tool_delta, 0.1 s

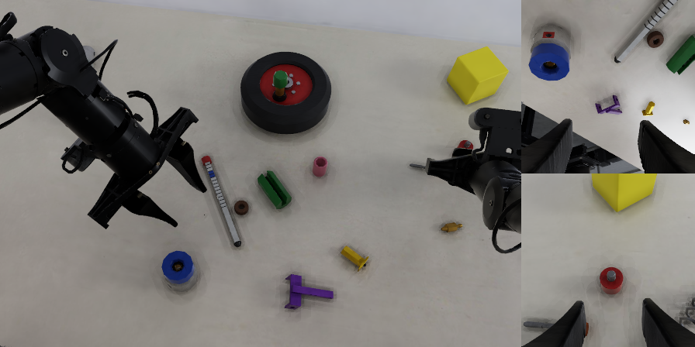R 321 675 398, 11 70 70, 99 -1 -15, 42. L -99 575 282, 49 84 -21, 60 -14 79, 48. Camera 722, 0 87 49, 100 0 0

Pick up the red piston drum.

R498499502500499500500 L500500500500500500499
